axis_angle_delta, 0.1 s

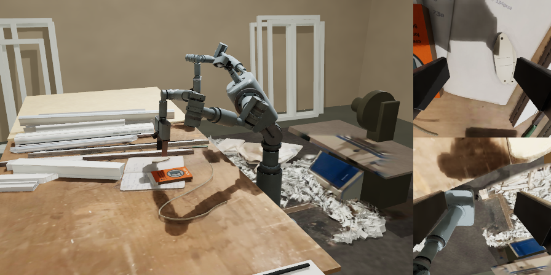R 446 -371 174, 0 0 -100, 1 -100 0, 87. L 593 343 93, 7 0 -100, 42 -91 3, 88. Base. Head 24 58. Camera 280 2141 830, 4 -94 -34, -100 -4 0

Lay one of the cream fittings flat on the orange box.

right position: 0.0 0.0 0.0
left position: 0.9 -2.9 -2.2; rotation: -0.41 0.01 0.91 7.0; gripper: 8.8
base: 0.0 0.0 0.0
head: -0.1 0.0
